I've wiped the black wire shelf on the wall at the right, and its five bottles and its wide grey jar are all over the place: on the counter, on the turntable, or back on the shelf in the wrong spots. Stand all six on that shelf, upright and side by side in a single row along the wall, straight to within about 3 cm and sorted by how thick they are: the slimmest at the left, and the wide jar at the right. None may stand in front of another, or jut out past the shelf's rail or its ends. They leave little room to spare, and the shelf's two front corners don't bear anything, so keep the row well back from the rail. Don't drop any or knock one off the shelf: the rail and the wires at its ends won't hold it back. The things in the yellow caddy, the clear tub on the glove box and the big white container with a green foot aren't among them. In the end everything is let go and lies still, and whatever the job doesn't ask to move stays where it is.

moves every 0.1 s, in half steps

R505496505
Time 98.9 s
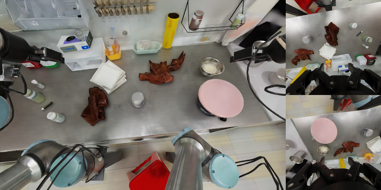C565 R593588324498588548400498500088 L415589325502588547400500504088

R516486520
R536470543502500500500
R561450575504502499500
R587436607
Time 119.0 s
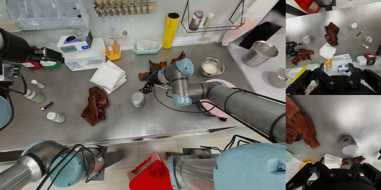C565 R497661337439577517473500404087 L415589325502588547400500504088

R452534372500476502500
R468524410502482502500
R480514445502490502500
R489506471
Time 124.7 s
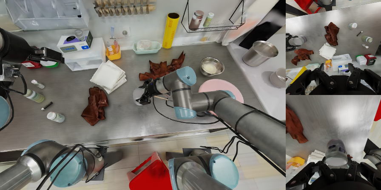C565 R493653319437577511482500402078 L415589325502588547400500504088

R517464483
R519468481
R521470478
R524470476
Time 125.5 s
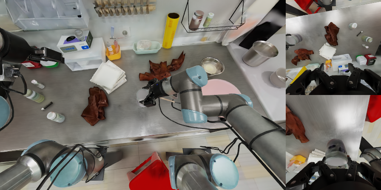C565 R498646314437577512482500402078 L415589325502588547400500504088

R512488488
R507494493
R503496495
hold
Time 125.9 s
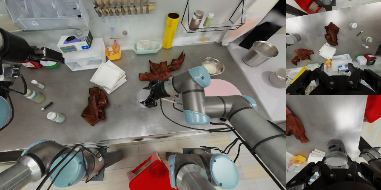C565 R499644312437577512482500402078 L415589325502588547400500504088

hold
hold
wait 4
R504498510500502498490
R512490534497508496490
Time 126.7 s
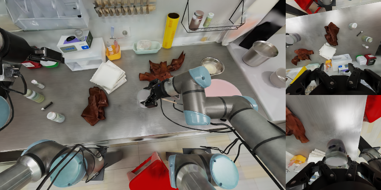C565 R500644312437577512482500402078 L415589325502588547400500504088

R529478572497516494490
R549462619494528491490
R575448666494542487490
R603436712491554485490
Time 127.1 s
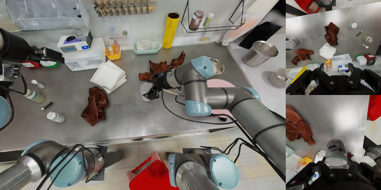C565 R505641325441579516472499404078 L415589325502588547400500504088

R587446676494546487490
R612440704492554487490
R641432734492564487490
R618444691494552489490
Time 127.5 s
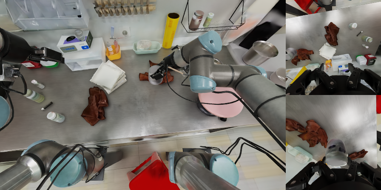C565 R518633349450583526451498413078 L415589325502588547400500504088

R654436723494564487490
R618452667496548490490
R658444702496562490490
R624458653497548492490
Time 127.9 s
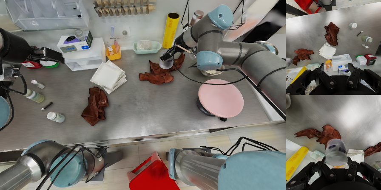C565 R534627373461585535432499427078 L415589325502588547400500504088

R673446694497564492490
R637460647497550494490
R688450685499566492490
R648462641499552494490
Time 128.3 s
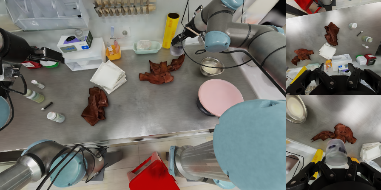C565 R553621393473587542416500445078 L415589325502588547400500504088

R700452675501568494490
R656464632501552496490
R710456659503568495490
R665468620504552497490
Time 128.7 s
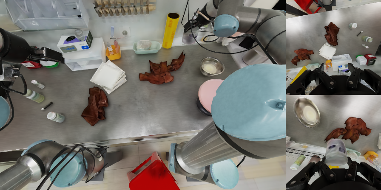C565 R574616412486587547405502468078 L415589325502588547400500504088

R715462642508568497490
R757458651510580496490
R714466622508566497490
R746464622511574496490
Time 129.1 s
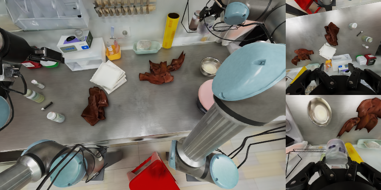C565 R600612428501586552400504496078 L415589325502588547400500504088

R761466612514578498490
R709474584512562498490
R724476577514566498490
R723478567514564500490
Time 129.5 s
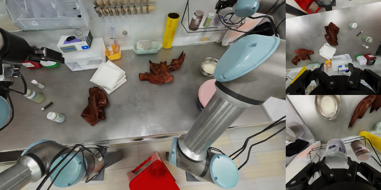C565 R628608440517583553403504525078 L415589325502588547400500504088

R727480559516566499490
R713482547516562499490
R682486534514552498490
R636490521512540498490
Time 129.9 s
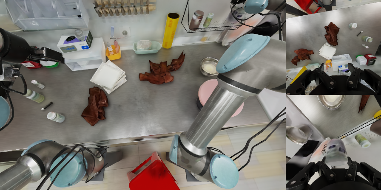C565 R653606446531580552413502548078 L415589325502588547400500504088

R588492513508526499490
R552496507504514499490
R527496504502508500490
R514498502
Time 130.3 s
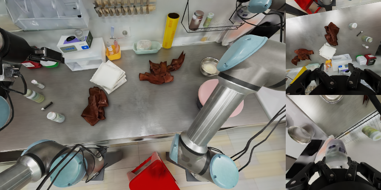C565 R661606447535578551417501555078 L415589325502588547400500504087

R506498501
R504500501
hold
hold
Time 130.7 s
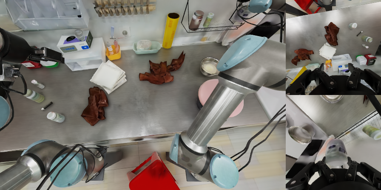C565 R662606447536578551417501556078 L415589325502588547400500504087

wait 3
R498504511
R495508521
R495512531
R493516540
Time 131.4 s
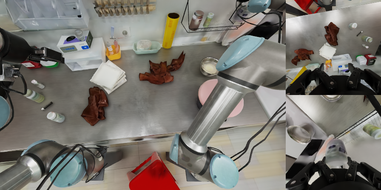C565 R662606449536578551417501556078 L415589325502588547400500504087

R491518542
R491520544
R492520546
R494516536
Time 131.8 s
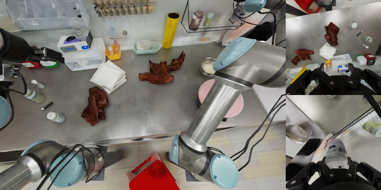C565 R661609454536578551417501556078 L415589325502588547400500504087

R494518534
R493522532
R493528532
R494532534
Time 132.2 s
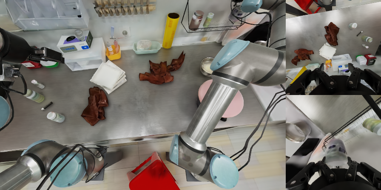C565 R661611458536578551417501556078 L415589325502588547400500504087

R494534536
R495528529
R494532525
R495536519
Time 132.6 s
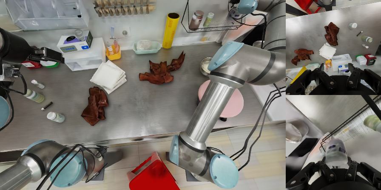C565 R661615462536578551417501556078 L415589325502588547400500504087

R495542517
R497544517
R496546515
R496542511
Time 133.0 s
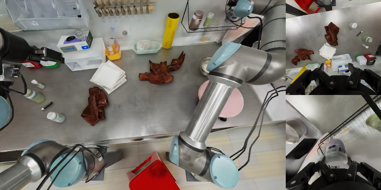C565 R660620464536578551417501556078 L415589325502588547400500504087

R497536507
R497530505
R496526503
R496522503
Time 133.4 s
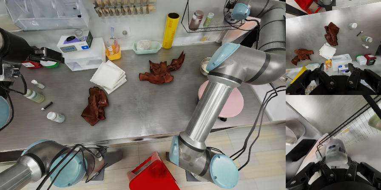C565 R660623464536578551417501556078 L415589325502588547400500504087

R496518501
R496514501
R498510500
R498506500500500500514
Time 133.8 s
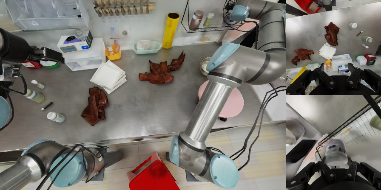C565 R660625464536578551417501556078 L415589325502588547400500504087

R498504500500500500509
R498502500500500500509
R498500500500500500509
R498500500500500500508
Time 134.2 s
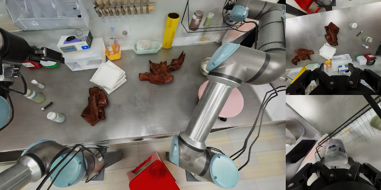C565 R660625465536578551417501556087 L415589325502588547400500504087

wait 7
R500488500
R500476500
R500464500
R500460500
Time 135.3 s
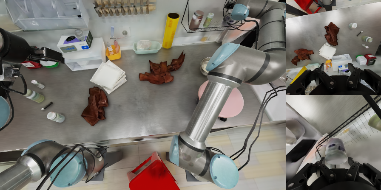C565 R660623465536578551417501556087 L415589325502588547400500504087

R501458494
R502458487
R502468487
R502472486
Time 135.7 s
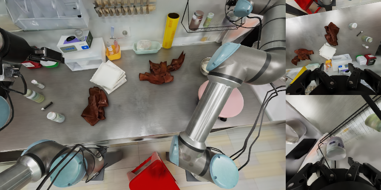C565 R660619464536578551417501556087 L415589325502588547400500504087

R504482485
R502490486
R504494487
R504494487
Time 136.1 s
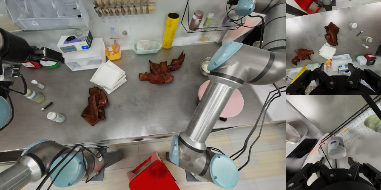C565 R660617462536578551417501556087 L415589325502588547400500504087

R502496489
R502496489
R503498491
R503498491
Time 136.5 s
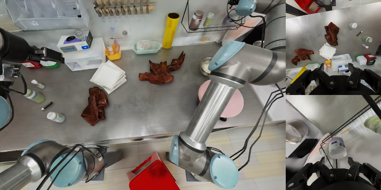C565 R660616461536578551417501556087 L415589325502588547400500504087

R503498491500500500487
R503498491500500500487
R503498491500500500487
R503498493
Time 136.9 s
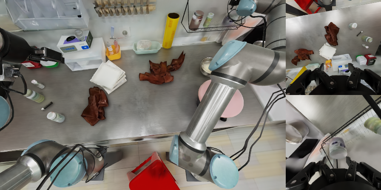C565 R660616460536578551418501557075 L415589325502588547400500504087

R503498493
R503498493
R503496491
R503496491
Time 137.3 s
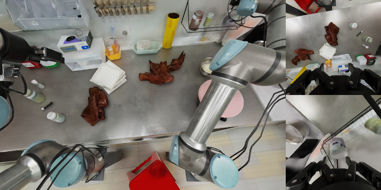C565 R660616459536578551418501557074 L415589325502588547400500504087

R501498494
R501498496
hold
hold
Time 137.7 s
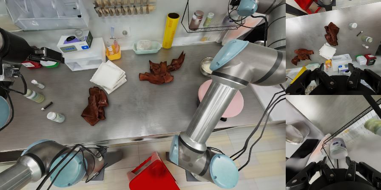C565 R660615458536578551418501557074 L415589325502588547400500504087

hold
R415488502496490503500
R229462494491468506500
R233464495491470506500
R271470492493474505500
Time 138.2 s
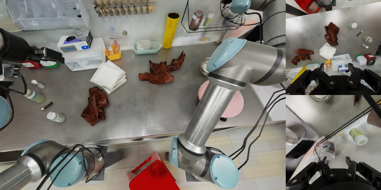C565 R640612459531580552413501550074 L415589325502588547400500504087

R175458460489464506500
R244468463492470503500
R293476466492476503500
R291476454492476503500
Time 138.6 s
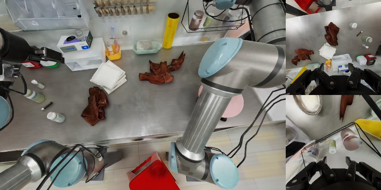C565 R610608455523582552408501539074 L415589325502588547400500504087

R354486466494484503500
R392490474496488501500
R436494483498494500500
R466498492
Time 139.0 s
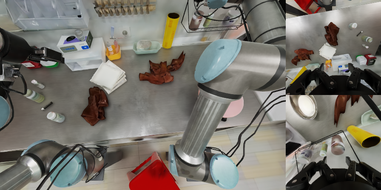C565 R596607451519583552406501533074 L415589325502588547400500504087

R483500495
R491500497
R496500499
hold
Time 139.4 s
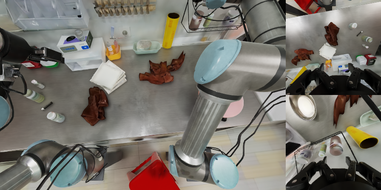C565 R594607451519583552406501533074 L415589325502588547400500504087

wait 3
R501512508
R502522512
R500524514
R500534512
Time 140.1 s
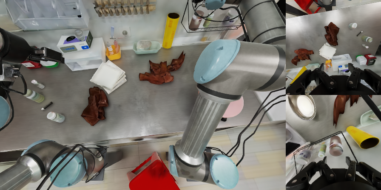C565 R594608452519583552406501533074 L415589325502588547400500504087

R500538510
R500544510
R501540506
R501542504
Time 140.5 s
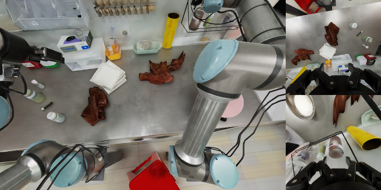C565 R594612453520583552406501533074 L415589325502588547400500504087

R500544502
R500542502
R500538502
R500534500
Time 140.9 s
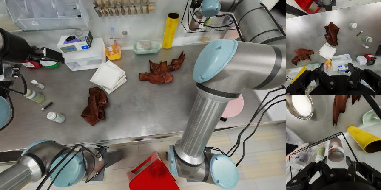C565 R594616453520583552406501533074 L415589325502588547400500504087

R500528500498498500495
R500522500498498500495
R500516500498498500493
R500514500
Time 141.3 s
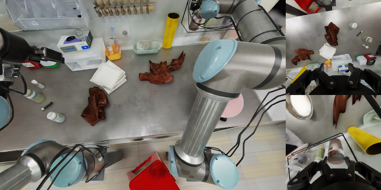C565 R594618453519583552406501533069 L415589325502588547400500504087

R500510500500500500460
R500508502500500500460
R500504502500500500460
R500502500500500500460
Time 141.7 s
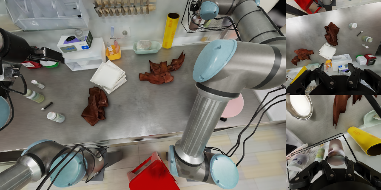C565 R594619453519583552405501533062 L415589325502588547400500504087

R500502500500500500460
R500502500500500500460
R500502500500500500460
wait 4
R500488498
R500476498
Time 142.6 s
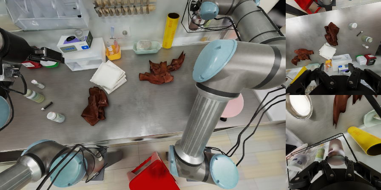C565 R594619453519583552405501533062 L415589325502588547400500504087

R500478498
R500466500
R500456500
R500448500
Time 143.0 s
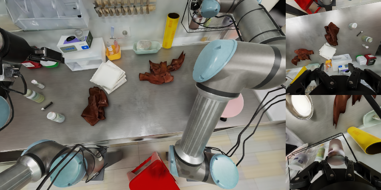C565 R594617453519583552405501533062 L415589325502588547400500504087

R500444498
R500440498
R500438498
R500446498
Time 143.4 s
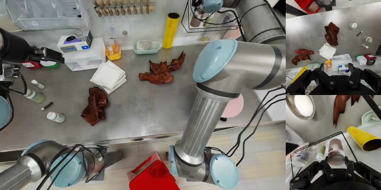C565 R594612453519584552405501533062 L415589325502588547400500504087

R502446498
R501446496
R501442494
R501440494
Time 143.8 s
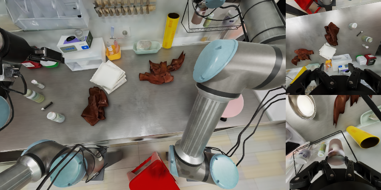C565 R594607453519584552405501533062 L415589325502588547400500504087

R499440494
R501438492
R500438490
R500438488
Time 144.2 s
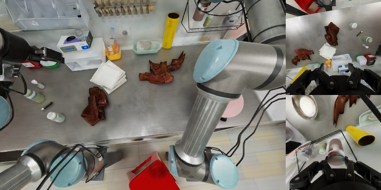C565 R594601452519584552405501533062 L415589325502588547400500504087

R500442488
R500454490
R501466494
R499474496
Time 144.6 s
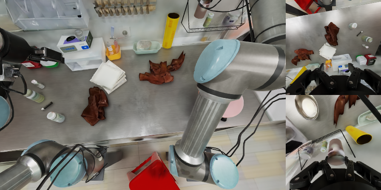C565 R594597451519584552405501533062 L415589325502588547400500504087

R499480496
R500484498
R500486498
R500486498
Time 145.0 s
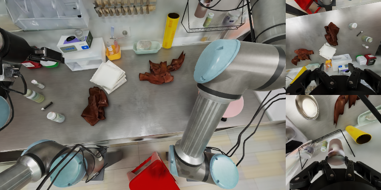C565 R594596451519583552405501533062 L415589325502588547400500504087

R500490498
R500494498
hold
hold
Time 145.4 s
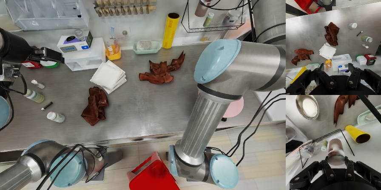C565 R594594450519583552405501533062 L415589325502588547400500504087

hold
R500504502
R500504502
R500504502
R500504502
R500504502
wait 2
